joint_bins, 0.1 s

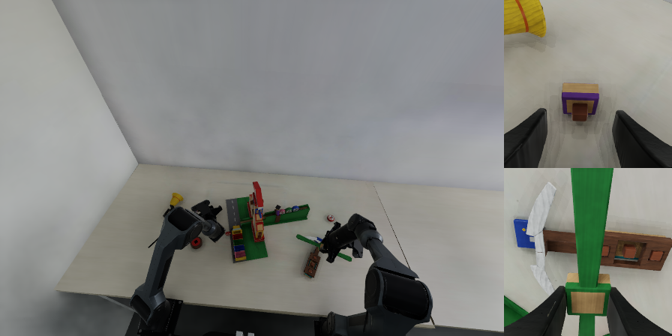R joints -11 90 -49 17 55 89, 266 -292 113, 7 24 -97, -94 35 2, 30. L joints -29 129 -52 -79 -56 16, 416 266 36, 65 57 -50, 66 -75 -1, 50. Camera -93 -7 906, 69 4 -72, 10 -99 3

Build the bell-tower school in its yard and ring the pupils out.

131 123 136 129 125 132 0 128 128 128 128 128 128 130
